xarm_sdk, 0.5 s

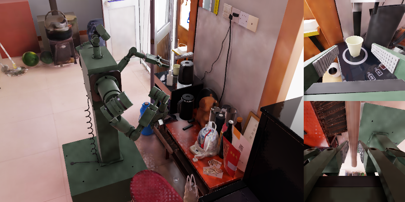R 299 -186 182, -7 41 -91, -99 -12 2, 26. L 679 397 320, 88 -33 -35, -36 -93 0, 84. Camera -251 -1517 1385, 31 77 -56, 93 -37 0
right.set_servo_cartesian([299.3, -186.0, 182.5, 178.9, 24.2, -83.3])
right.set_gripper_position(260)
left.set_servo_cartesian([679.0, 397.3, 319.8, -179.4, -69.7, -21.5])
left.set_gripper_position(842)

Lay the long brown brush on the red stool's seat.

right.set_servo_cartesian([240.8, -297.9, 88.6, 180.0, 27.4, -83.8])
right.set_gripper_position(0)
left.set_servo_cartesian([678.9, 397.4, 319.9, -179.4, -69.6, -21.4])
left.set_gripper_position(849)
